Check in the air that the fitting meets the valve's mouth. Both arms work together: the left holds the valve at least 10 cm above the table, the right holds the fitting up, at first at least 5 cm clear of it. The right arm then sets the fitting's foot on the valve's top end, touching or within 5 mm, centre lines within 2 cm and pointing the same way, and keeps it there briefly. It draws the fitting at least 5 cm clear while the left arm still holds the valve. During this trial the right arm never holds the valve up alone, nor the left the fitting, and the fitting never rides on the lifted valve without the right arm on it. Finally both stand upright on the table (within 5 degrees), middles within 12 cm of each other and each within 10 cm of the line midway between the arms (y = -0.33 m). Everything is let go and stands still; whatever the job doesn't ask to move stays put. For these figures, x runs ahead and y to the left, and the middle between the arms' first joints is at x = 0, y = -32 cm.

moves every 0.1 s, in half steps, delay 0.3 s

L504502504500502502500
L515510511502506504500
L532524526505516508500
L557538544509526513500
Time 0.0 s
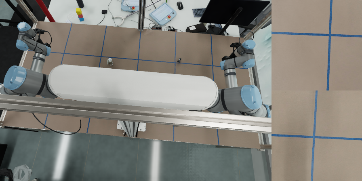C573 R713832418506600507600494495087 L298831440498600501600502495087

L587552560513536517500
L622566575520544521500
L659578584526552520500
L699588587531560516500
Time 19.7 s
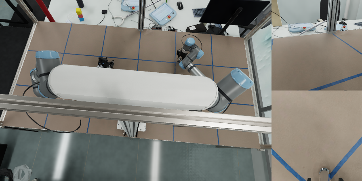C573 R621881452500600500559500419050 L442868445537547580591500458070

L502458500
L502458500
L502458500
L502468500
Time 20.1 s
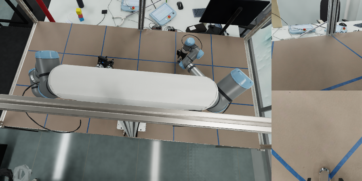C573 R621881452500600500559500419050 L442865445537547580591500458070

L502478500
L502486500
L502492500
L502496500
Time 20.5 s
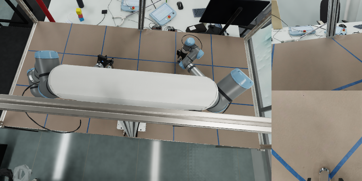C573 R621881452500600500559500419050 L442860445537547580591500459070

hold
hold
hold
hold
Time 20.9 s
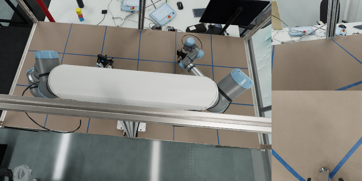C573 R621881452500600500559500419050 L442858445537547580591500458070

L496506474498500500500
L486510415490500503500
L472508342481500507500
L458494285473500512500
L452478265471500514500
L455470297475500514500
L467472356483500511500
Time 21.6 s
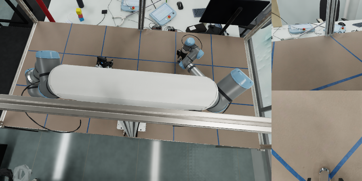C573 R621881452500600500559500419050 L440859436536550579591499458070

L479478413488500507500
L489486455494500504500
L494492478
L497496490
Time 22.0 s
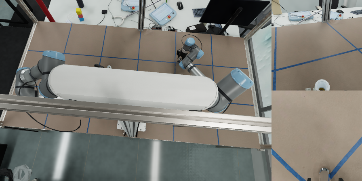C573 R621881452500600500559500419050 L436857413534559573591500458070

L500498496
hold
hold
hold
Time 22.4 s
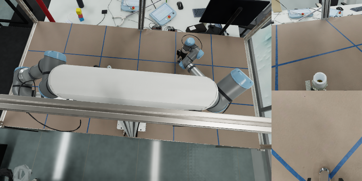C573 R621881452500600500559500419050 L434855408533562572591500458070

hold
L502508506502500498500
L503514512506500498500
L505520518508500495500
L506524522510500495500
L508526523510500495500
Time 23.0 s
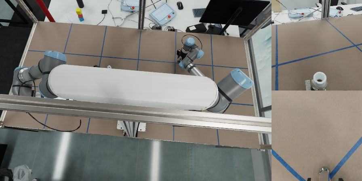C573 R621881452500600500559500419050 L434855408532562572591500458070

L508528525512500495500
L508528525512500495500
L508528525512500495500
L508528525512500495500
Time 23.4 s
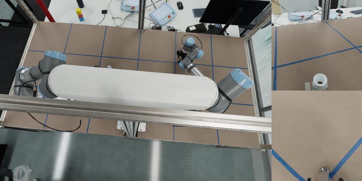C573 R621881452500600500559500419050 L435858410534558574591500458070

L510528525510500495500
L510528525510500495500
L510528523510500495500
L510528523512500495500
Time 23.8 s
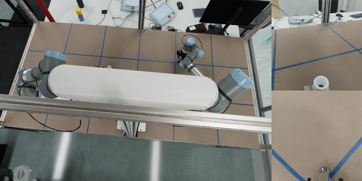C573 R621881452500600500559500419050 L436861413535554577591500458070

L510528523512500495500
L507522519510500497500
L507522518506500498500
L505520518
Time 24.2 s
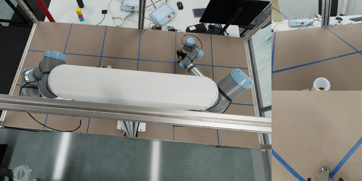C573 R621881452500600500559500419050 L437864415536550579591500458070

L505520516
L505518516
L505518514
L505518514
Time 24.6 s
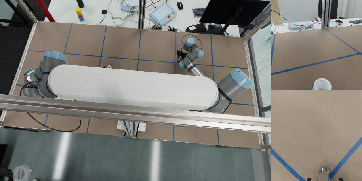C573 R621881452500600500559500419050 L438866417537547580591500458070

L505516512
L505516512
L505514510
L505512510
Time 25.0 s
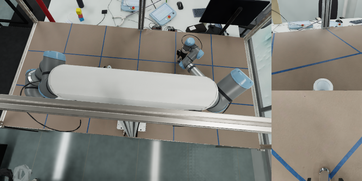C573 R621881452500600500559500419050 L439868419537547580591500458070

L505512510
L503510508
L503510508
L502508506
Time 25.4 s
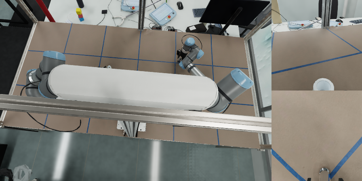C573 R621881452500600500559500419050 L439870420537547580591500458070

L502508506
L502508506
L502508506
L503508508
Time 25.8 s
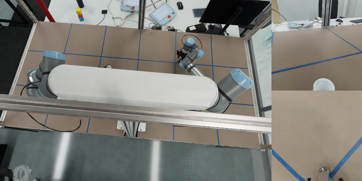C573 R621881452500600500559500419050 L440871421537547580591500458070

L503508508
L503508508
L502508506
L502508506
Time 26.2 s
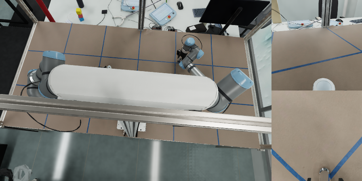C573 R621881452500600500559500419050 L440872421537547580591500458070

L502508506
L500508506
L500506504
L500504504
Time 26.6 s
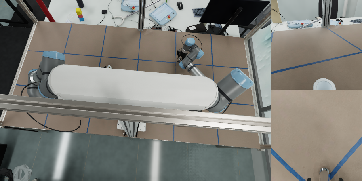C573 R621881452500600500559500419050 L440872422537547580591500458070

hold
hold
hold
hold
